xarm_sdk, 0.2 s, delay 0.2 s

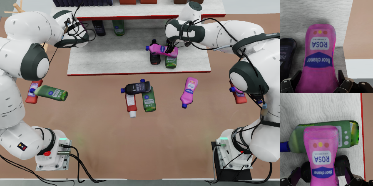R 586 -162 130, 4 24 -97, -99 17 0, 88. L 717 447 171, 73 0 -69, 1 100 0, 75. Camera -94 15 1044, 36 0 -93, 0 -100 0
right.set_servo_cartesian([586.1, -161.8, 129.5, 179.9, 14.1, -99.6])
right.set_gripper_position(849)
left.set_servo_cartesian([717.2, 447.2, 171.4, 179.8, 46.6, 179.5])
left.set_gripper_position(722)

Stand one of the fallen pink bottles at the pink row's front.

right.set_servo_cartesian([599.7, -151.9, 92.5, 179.8, 15.4, -99.0])
right.set_gripper_position(847)
left.set_servo_cartesian([737.6, 448.6, 151.5, 179.8, 46.7, 181.1])
left.set_gripper_position(349)
